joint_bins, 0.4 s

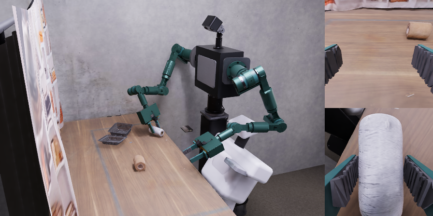R joints -56 101 88 -68 17 112 -89, 361 -52 44, -31 29 -90, 87 48 -14, 51. L joints 117 99 -91 -120 27 28 -23, 355 464 115, 92 0 -38, 0 -100 1, 80. Camera 943 1678 866, -32 -88 -34, -94 34 0

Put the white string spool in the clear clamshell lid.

134 125 135 105 132 130 180 128 128 128 128 128 128 128 128 255
